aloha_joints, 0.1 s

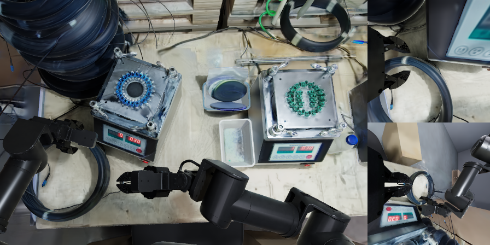R joints -16 -21 64 -126 -4 53 28, 209 195 226, 1 81 -59, 100 -1 0, 6. L joints -14 52 -35 -80 -38 -1 -64, 373 402 38, 3 0 -100, -97 25 -3, 62. Camera 197 16 1097, 21 0 -98, -2 -100 0
[-0.246, 0.900, -0.606, -1.394, -0.667, -0.010, -1.113, 0.59, -0.286, -0.372, 1.123, -2.206, -0.069, 0.934, 0.488, 0.05]

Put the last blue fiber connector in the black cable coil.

[-0.210, 0.956, -0.565, -1.505, -0.630, 0.030, -1.161, 0.59, -0.286, -0.372, 1.123, -2.206, -0.069, 0.934, 0.488, 0.00]
